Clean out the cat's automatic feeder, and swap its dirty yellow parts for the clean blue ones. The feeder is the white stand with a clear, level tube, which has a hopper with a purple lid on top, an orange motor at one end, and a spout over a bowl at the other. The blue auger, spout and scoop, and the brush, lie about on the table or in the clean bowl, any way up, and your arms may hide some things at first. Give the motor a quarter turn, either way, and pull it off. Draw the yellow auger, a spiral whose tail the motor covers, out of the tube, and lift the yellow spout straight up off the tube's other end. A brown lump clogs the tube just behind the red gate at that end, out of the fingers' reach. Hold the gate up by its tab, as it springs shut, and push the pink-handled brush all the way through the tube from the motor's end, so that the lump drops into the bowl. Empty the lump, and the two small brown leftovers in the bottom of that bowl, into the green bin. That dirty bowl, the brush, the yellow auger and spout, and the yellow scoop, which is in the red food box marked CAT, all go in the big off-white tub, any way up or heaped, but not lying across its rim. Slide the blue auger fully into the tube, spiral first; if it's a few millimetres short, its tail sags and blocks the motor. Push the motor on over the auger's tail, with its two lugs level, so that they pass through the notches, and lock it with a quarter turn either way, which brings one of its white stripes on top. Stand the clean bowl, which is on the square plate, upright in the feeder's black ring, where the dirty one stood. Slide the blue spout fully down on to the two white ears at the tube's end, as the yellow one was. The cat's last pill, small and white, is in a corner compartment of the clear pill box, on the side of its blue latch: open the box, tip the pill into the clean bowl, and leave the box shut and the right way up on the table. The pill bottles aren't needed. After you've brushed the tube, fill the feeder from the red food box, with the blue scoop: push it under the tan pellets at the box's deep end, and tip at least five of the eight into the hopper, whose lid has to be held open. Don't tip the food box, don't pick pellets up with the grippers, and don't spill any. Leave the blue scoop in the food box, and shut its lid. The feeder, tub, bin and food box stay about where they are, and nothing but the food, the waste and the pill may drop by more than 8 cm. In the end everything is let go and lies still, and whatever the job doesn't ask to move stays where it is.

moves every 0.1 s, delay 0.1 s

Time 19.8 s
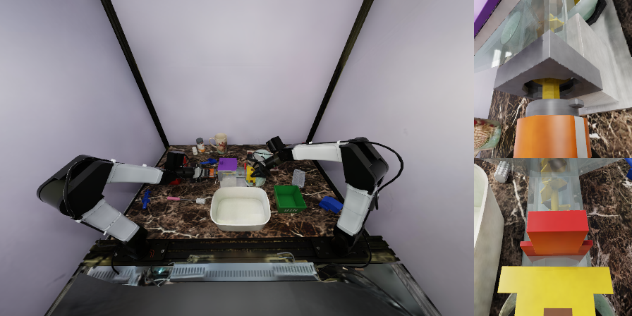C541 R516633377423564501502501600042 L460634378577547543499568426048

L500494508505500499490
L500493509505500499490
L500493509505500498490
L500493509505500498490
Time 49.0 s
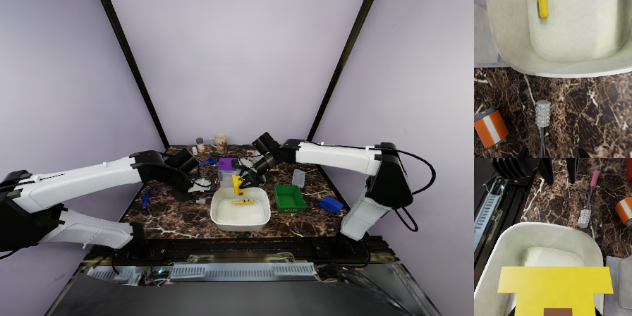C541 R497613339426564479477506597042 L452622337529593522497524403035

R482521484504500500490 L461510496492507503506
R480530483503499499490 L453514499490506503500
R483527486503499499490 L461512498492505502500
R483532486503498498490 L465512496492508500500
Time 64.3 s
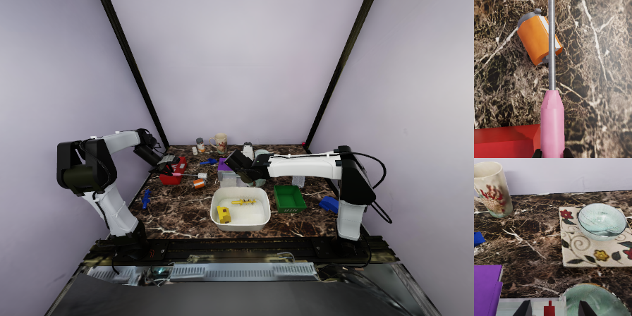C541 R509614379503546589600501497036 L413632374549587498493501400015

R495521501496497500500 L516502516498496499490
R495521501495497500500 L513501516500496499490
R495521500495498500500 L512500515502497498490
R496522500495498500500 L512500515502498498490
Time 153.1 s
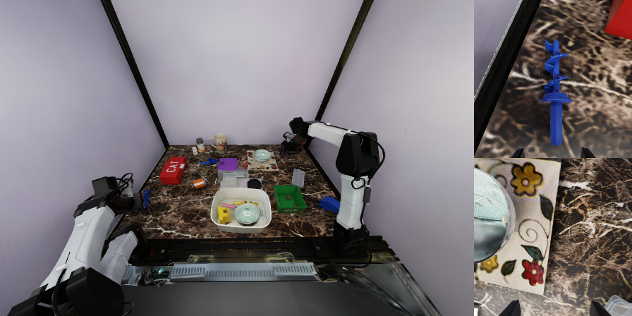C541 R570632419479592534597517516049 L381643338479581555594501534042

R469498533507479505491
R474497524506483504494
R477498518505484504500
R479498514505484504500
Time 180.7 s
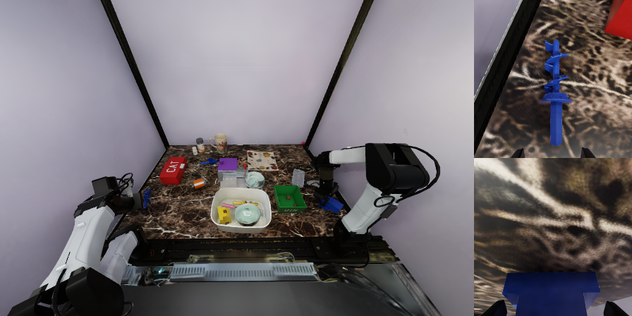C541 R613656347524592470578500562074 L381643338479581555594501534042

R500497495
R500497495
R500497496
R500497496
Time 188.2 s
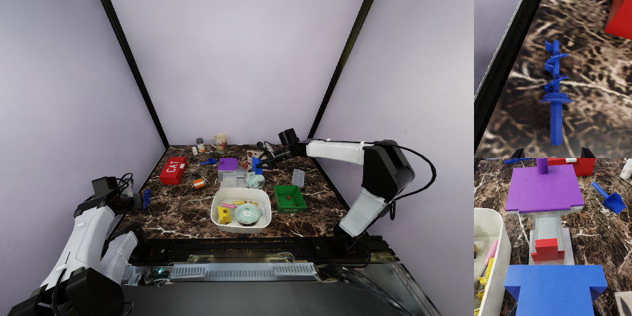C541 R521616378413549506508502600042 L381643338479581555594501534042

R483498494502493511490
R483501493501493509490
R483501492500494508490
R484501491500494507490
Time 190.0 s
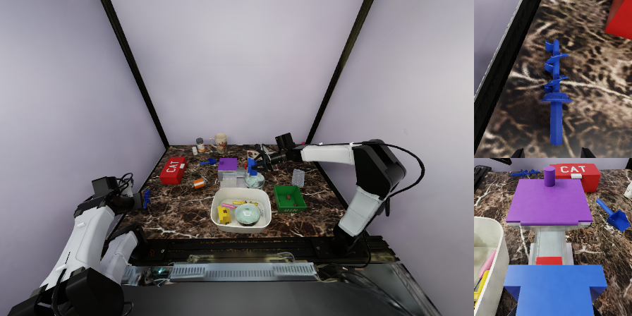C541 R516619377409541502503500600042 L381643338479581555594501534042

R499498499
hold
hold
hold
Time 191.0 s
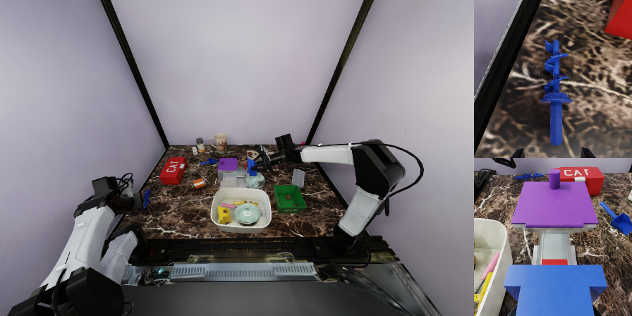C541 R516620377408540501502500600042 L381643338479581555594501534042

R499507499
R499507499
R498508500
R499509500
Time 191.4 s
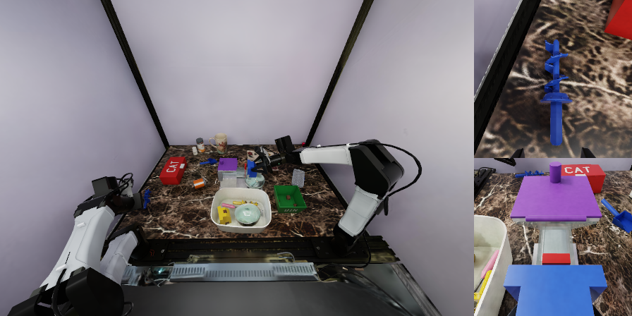C541 R516622376408540501502501600042 L381643338479581555594501534042

R499510500
R499512500
R499513500
R499515501
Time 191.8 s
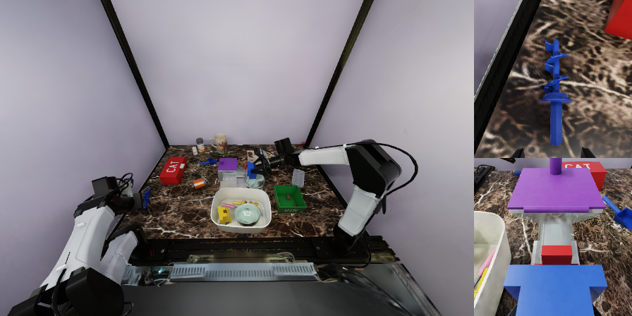C541 R516626376408540501502501600042 L381643338479581555594501534042

R499515501
R499510500
R499509500
R499507500
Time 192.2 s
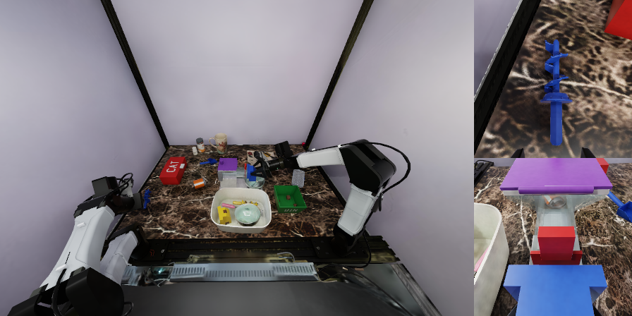C541 R516629376408540501502501600042 L381643338479581555594501534042

R499509500
R499508500
R499507500
R499507500
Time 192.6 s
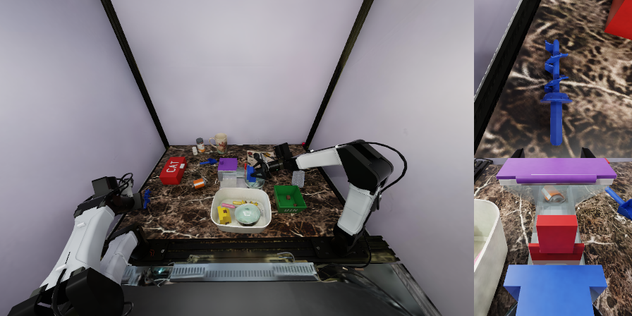C541 R516632376408540501502501600042 L381643338479581555594501534042

R499508500
R499506500
R499505500
R500505500
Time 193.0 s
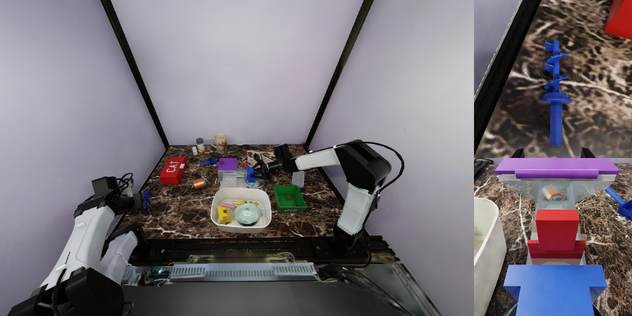C541 R516632376408539501501500600042 L381643338479581555594501534042

R500505500
R500505500
R500505500
R500505500
R500504500
R500505500
R500504500
R500505500
R500505500
R500504500
R500502500 L502509500
R500501500500500500490 L503519499
L503527500500501500500
L501529501
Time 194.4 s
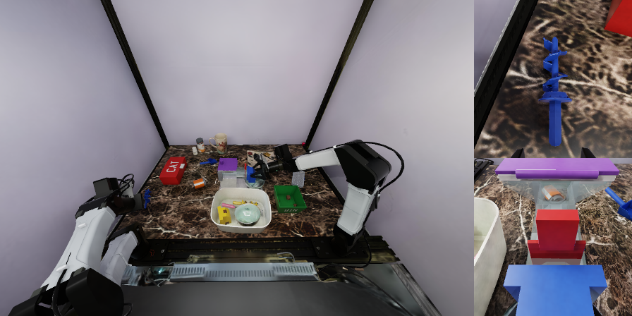C541 R516632376408539501501500600042 L382648338481582554594500533042

L499522503
L496515508
L496512509
L495510509
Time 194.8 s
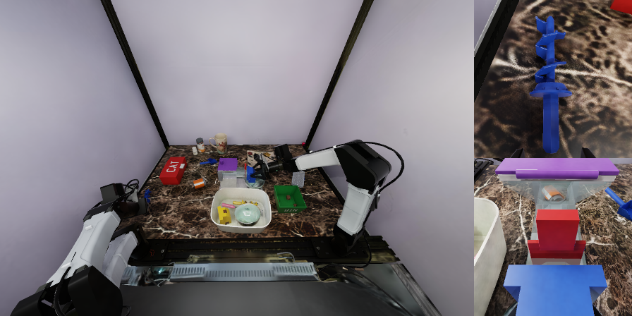C541 R516632376408539501501500600042 L382653338481582554595500532042

L496508508
L495507507
L495508507
L496510507
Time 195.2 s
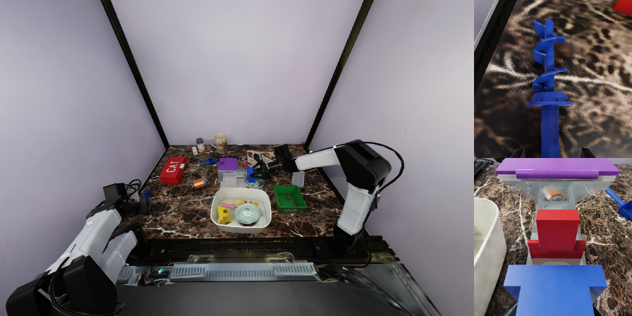C541 R516632376408539501501500600042 L381654340481581555595500532042

L496509506
L497506505
L496503503
L497502502
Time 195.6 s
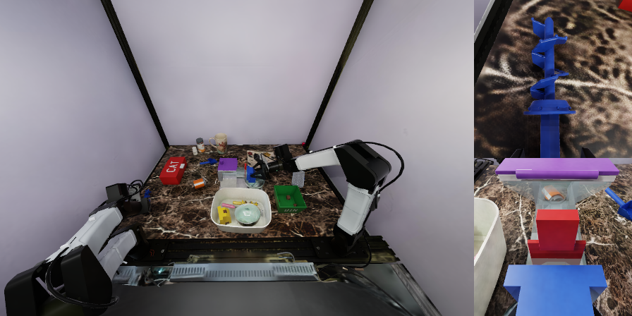C541 R516632376408539501501500600042 L381656342481581555595500532042

L498503500
L499504499
L499504498
L499504498
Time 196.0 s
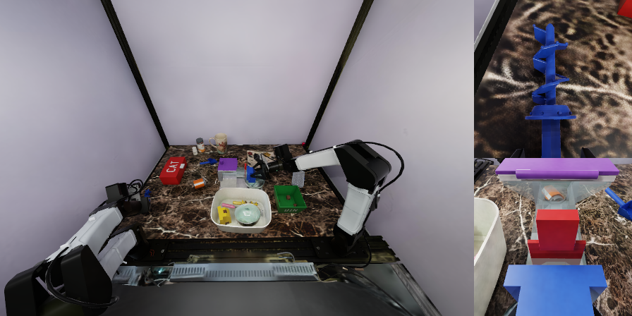C541 R516632376408539501501500600042 L380656342481581556595501532042

L499504498
L499505498
L499505498
L499504499
L499502500
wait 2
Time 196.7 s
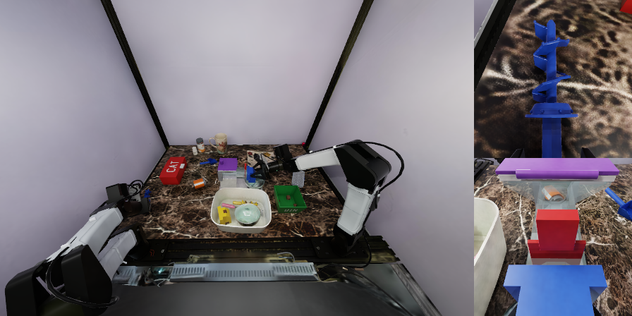C541 R516632376408539501501500600042 L380656342480581555595501533042

hold
hold
hold
hold
L499500500500500500492
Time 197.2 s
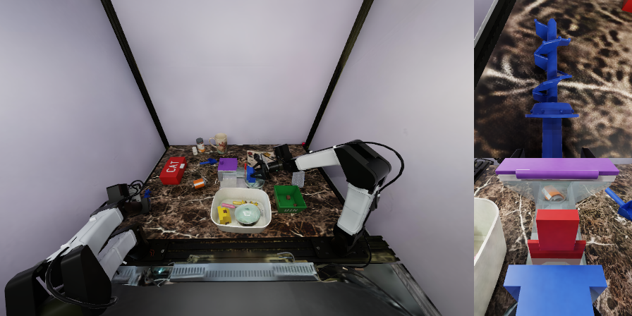C541 R516632376408539501501500600042 L380657342480581555594501533042

L499500500500500500492
L500500500500500500484
L500500500500501500484
L500500500500501500484
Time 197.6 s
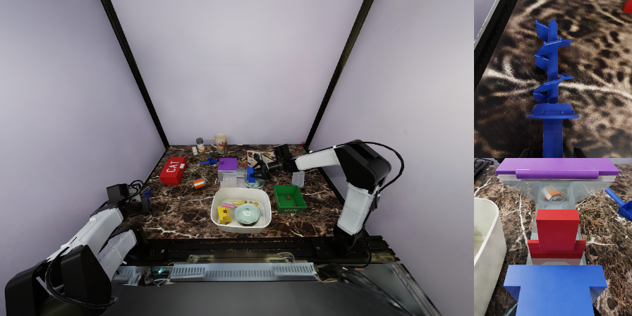C541 R516632376408539501501500600042 L380657342480581555594501533023

L500500500500500500486
L501500500499501500488
L501500500499501500491
L500500499499501500491
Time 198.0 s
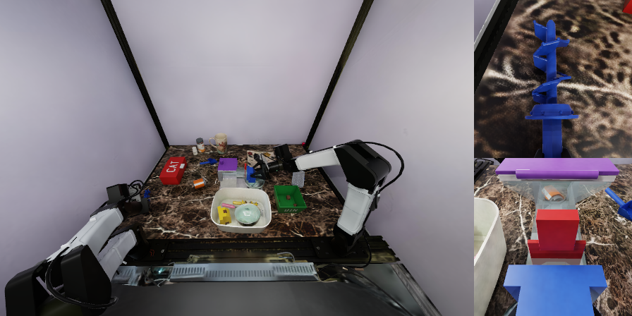C541 R516632376408539501501500600042 L380657342480581555594501533012

L500500499499501500495
L500500499499501500495
L500500499499501500495
hold
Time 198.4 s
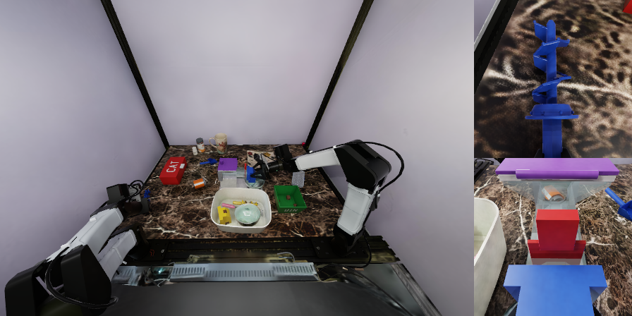C541 R516632376408539501501500600042 L380657342480581555594501533012

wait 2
L502489500500503500490
L503477500500505500490
L509462501502512501490
L515450502503518502490
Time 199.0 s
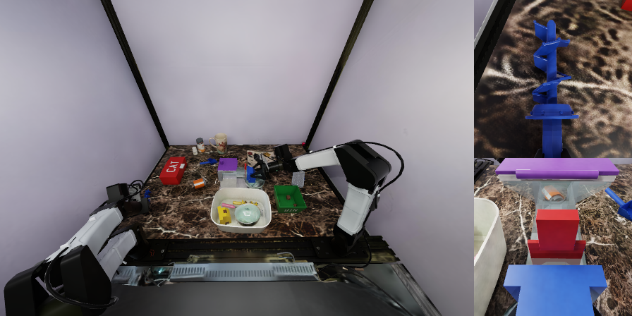C541 R516632376408539501501500600042 L381654341481582555595502531012

L524447505505524504490
L533451505504528503490
L541461506502530503490
L545466508502530503490
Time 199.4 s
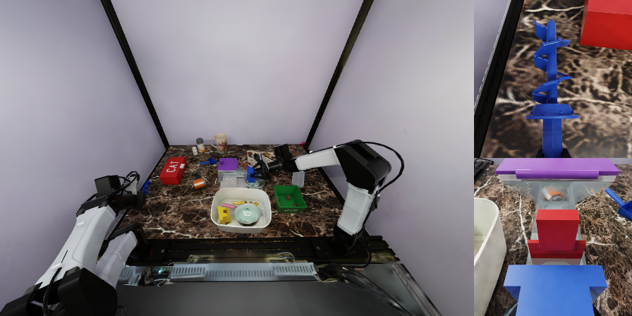C541 R516632376408539501501500600042 L386639344488576564599507510012

L547470511503530503490
L545472513504528503490
L543474516505526504490
L541476519506526504490
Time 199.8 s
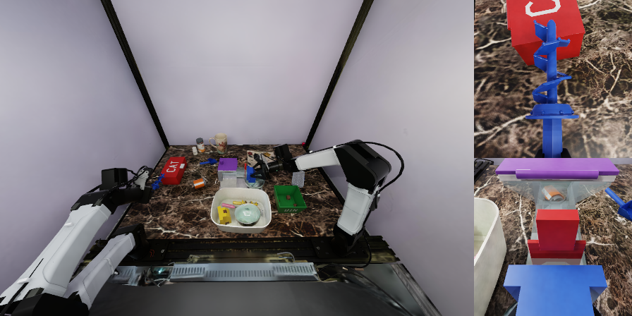C541 R516632376408539501501500600042 L400633348507575566597510479012

L539478523507525505490
L536477529510524505490
L535477533512524505490
L535478535513525505490
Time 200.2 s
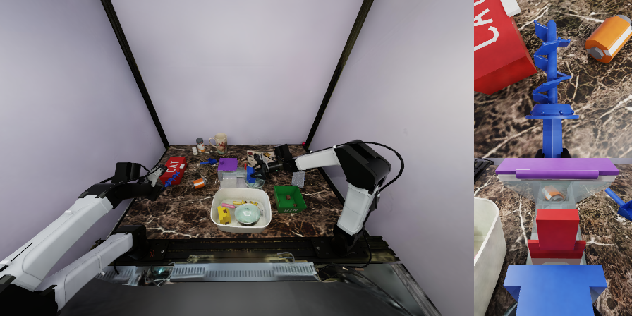C541 R516632376408539501501500600042 L411633353521576561588513455012

L533478536514526504490
L534478537515528503490
L534480537515529503490
L534480536516531502490
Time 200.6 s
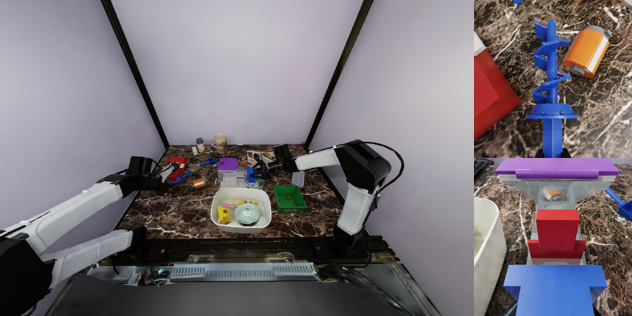C541 R516632376408539501501500600042 L419635361530577557575518436012

L533480535516531502490
L530482534516532501490
L527484532515532501490
L526485530514532501490
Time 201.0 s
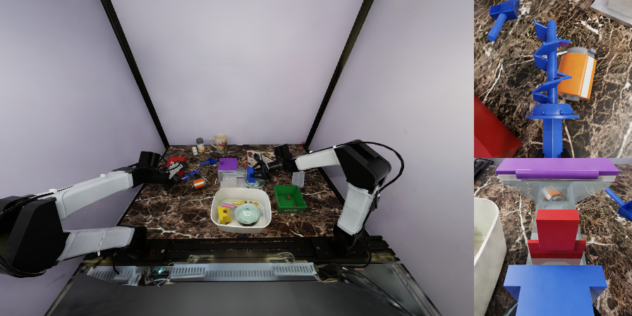C541 R516632376408539501501500600042 L426637370544575550551525418012

L523485527514533501490
L520486524514532501490
L517486520513532501490
L517487516512532501490
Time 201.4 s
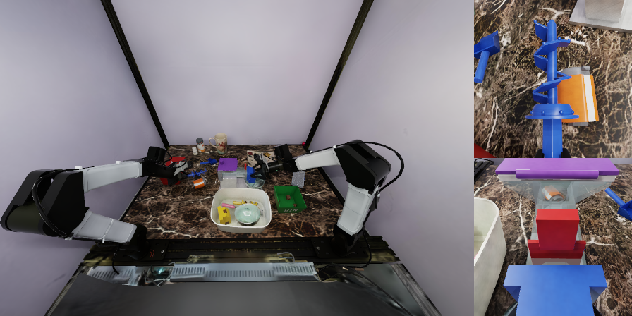C541 R516632376408539501501500600042 L431637377554573542526533409012

L518487510510530501490
L519489504508528501490
L520490498505521500490
L522490495503515498490
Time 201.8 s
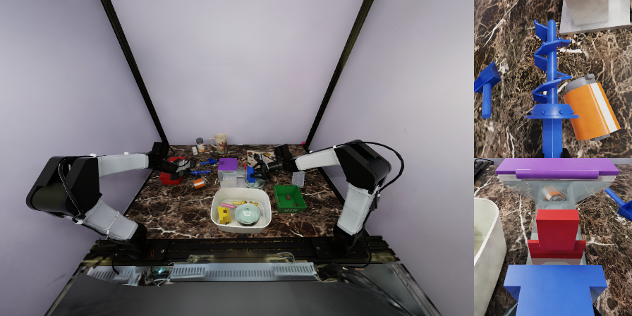C541 R516632376408539501501500600042 L433637380559573536506540409012

L521490494501510497490
L520489494500508496490
L517489497500505496490
L516489498500504496490
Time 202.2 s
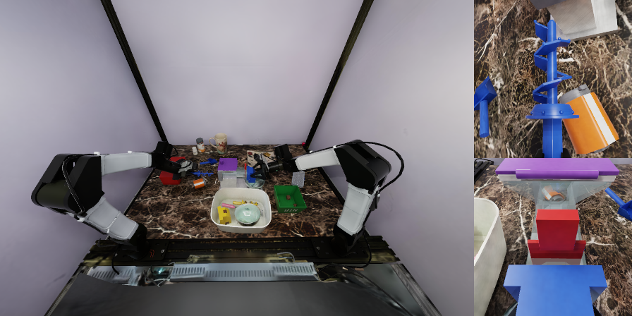C541 R516632376408539501501500600042 L437637379560573533499541409012

L516489499500503496490
L516489501500502496490
L512489502500501496490
L509489504500500496490
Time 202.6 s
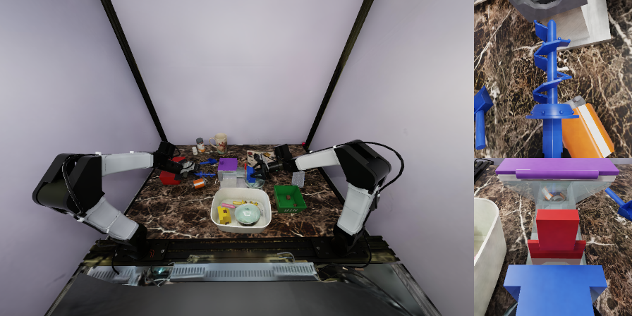C541 R516632376408539501501500600042 L441637378562573530497541409012

L506489505500500497490
L505489505500500497490
L505489505501500497490
L505489504501500497490
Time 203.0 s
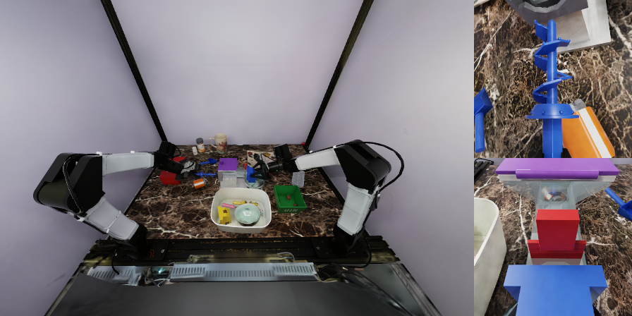C541 R516632376408539501501500600042 L441637378562572530497541409012

L505489503501500497490
L505489503501500497490
L505489503501500497490
L505490503501500497490
L505490503501500497490
L505490503501501497490
L504490503
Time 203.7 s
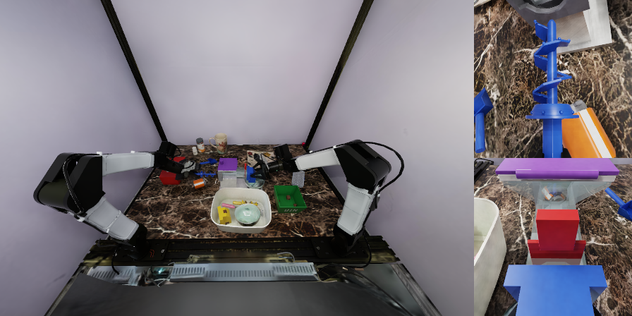C541 R516632376408539501501500600042 L441637378562572531498541409012

L504490503
L504490503
L504490503
L504490503
L504491502
L503495499
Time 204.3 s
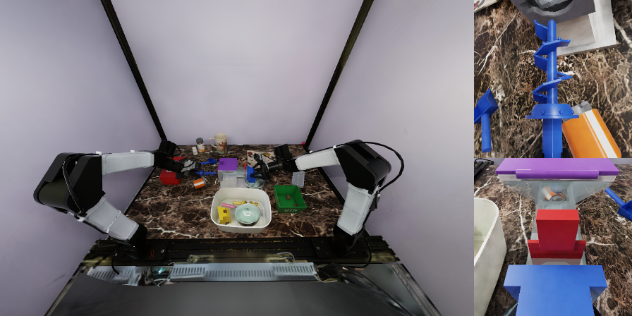C541 R516632376408539501501500600042 L442635380563571532498543410012

L503499497
L501501497
L501501497
L501501497
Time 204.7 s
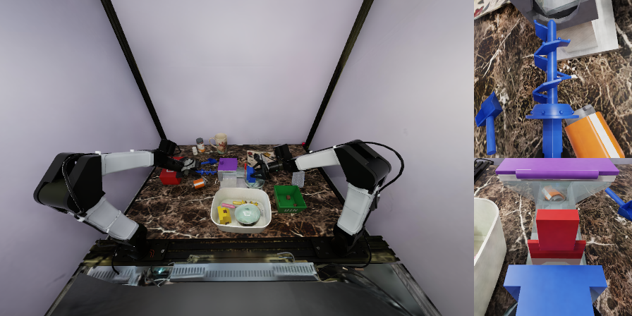C541 R516632376408539501501500600042 L442634380564570532498543410012

L501501497
L500501497
L500501497
L500501497
L500501497
L500502497
L503499497
L506497497498501498490
L510497496
L511497497
L511499498
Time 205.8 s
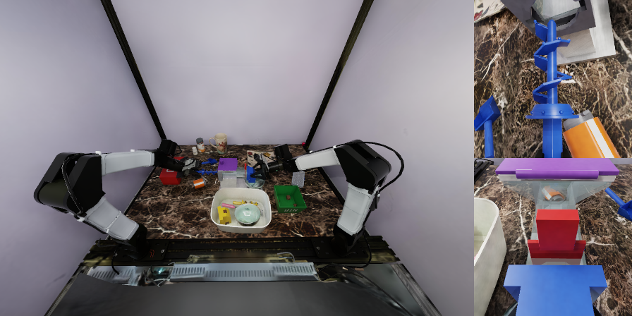C541 R516632376408539501501500600042 L444633379565570530497541409012

L507499500
L506499501
L507499503
L508499503
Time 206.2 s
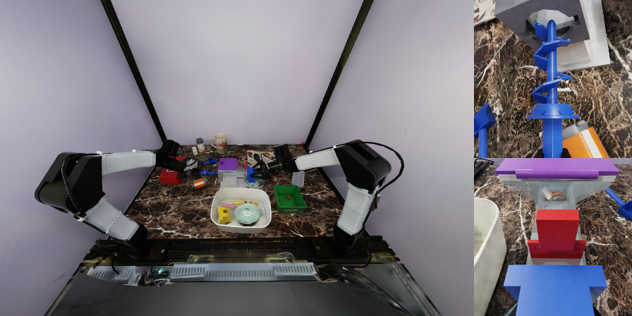C541 R516632376408539501501500600042 L447633377566570528497539408012

L506499504
L502499506503498501490
L499499507503498501490
L498500507503498502490
